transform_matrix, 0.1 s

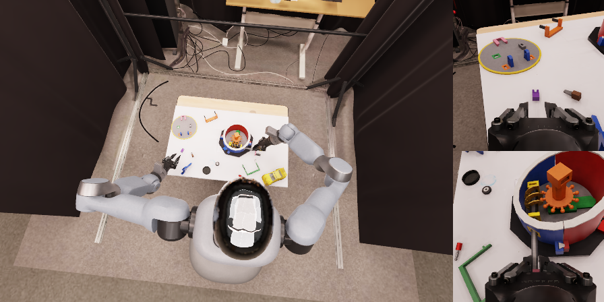R 475 -96 49, -10 53 -84, 97 -12 -19, 11. L 388 375 36, 75 -25 -62, -32 -95 0, 27. Camera -1 42 1400, 31 2 -95, 10 -99 1
right matrix: 0.206 0.974 -0.099 0.475 0.839 -0.123 0.530 -0.096 0.504 -0.192 -0.842 0.049; gripper: 0.011
left matrix: 0.585 -0.321 0.745 0.388 -0.197 -0.947 -0.253 0.375 0.787 0.001 -0.617 0.036; gripper: 0.027

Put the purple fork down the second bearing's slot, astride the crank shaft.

right matrix: 0.204 0.974 -0.098 0.477 0.837 -0.122 0.533 -0.088 0.507 -0.191 -0.840 0.051; gripper: 0.000
left matrix: 0.584 -0.322 0.745 0.388 -0.198 -0.947 -0.253 0.375 0.787 0.001 -0.617 0.036; gripper: 0.028
